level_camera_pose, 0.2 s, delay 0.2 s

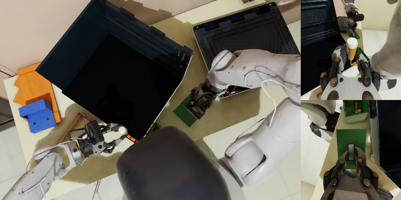R 172 1029 171, -36 85 -40, -72 2 69, 15. L -95 893 61, 88 23 43, 45 -6 -89, 26. Camera 1166, 0 98 19, 100 0 0
R543757293464585460428502569015 L476723265588523543545494411026

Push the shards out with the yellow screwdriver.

R543757293465585460428503569000 L480723262590522538540494409000
